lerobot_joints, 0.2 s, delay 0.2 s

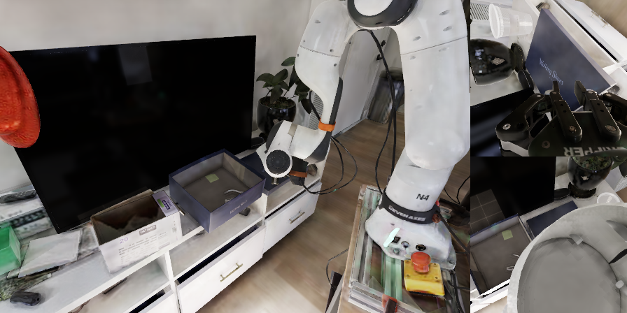R joints -11 24 11 -146 -103 124 78, 419 -150 149, 24 -76 -60, -18 57 -80, 30. Camera 156 681 736, 41 -74 -53, -86 -50 3
{"j1.pos": -11.4, "j2.pos": 23.8, "j3.pos": 11.1, "j4.pos": -145.9, "j5.pos": -102.6, "j6.pos": 124.1, "j7.pos": 78.1, "grip.pos": 34}

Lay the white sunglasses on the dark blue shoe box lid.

{"j1.pos": -20.6, "j2.pos": 15.3, "j3.pos": 15.0, "j4.pos": -138.5, "j5.pos": -62.5, "j6.pos": 149.5, "j7.pos": 35.9, "grip.pos": 32}
